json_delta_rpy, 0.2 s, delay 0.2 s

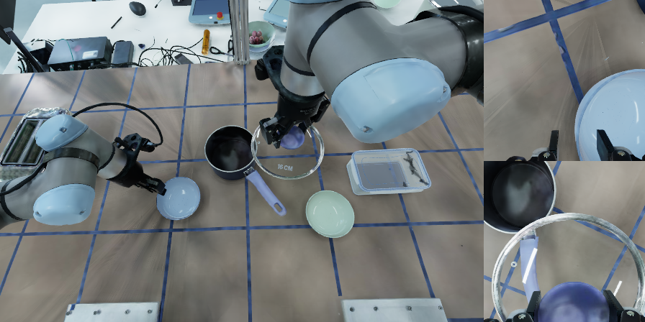R 472 -102 267, -1 0 -100, 43 -90 0, 62. L 423 272 69, -7 -20 -98, -32 -92 21, 39. Camera 223 -14 696, 42 4 -91, -2 -100 -5

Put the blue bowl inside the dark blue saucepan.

{"right": {"grip": 0.24}, "left": {"position": {"x": 0.1, "y": 0.0, "z": 0.6}, "grip": 0.00}}
